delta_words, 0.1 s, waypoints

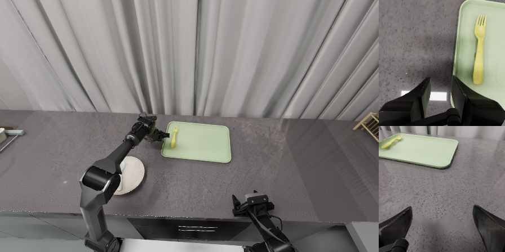R 247 718 277, -16 47 87, 98 -2 19, 89. L -159 710 566, 3 91 42, 100 -3 0, 29. Camera 787, 1 73 68, 100 -2 0

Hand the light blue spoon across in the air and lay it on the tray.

R left 26 up 28 away 20 tipnear 7 ccw 5 tipright 5 close 6 L left 43 near 36 tipaway 0 open 1
